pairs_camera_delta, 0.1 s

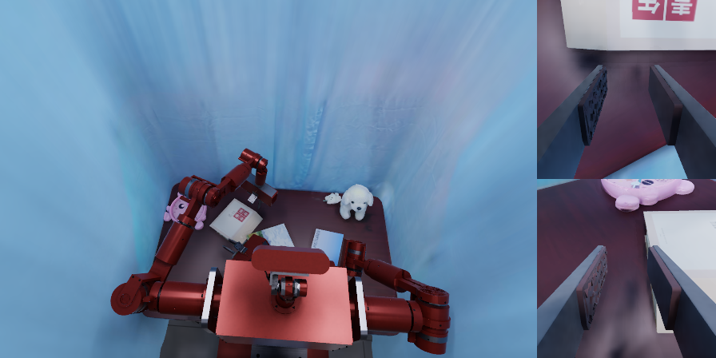R -169 276 1208, -71 -16 69, 60 -66 45, 29. L -57 114 1320, -12 56 82, -81 -54 25, 30. Camera 1222, 1 -55 -83

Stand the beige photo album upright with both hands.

R: position x=+0 y=+0 z=+0 grip=-7 | L: position x=+0 y=+0 z=+0 rotation rx=+0.0 ry=+0.0 rz=+0.1 grip=-8
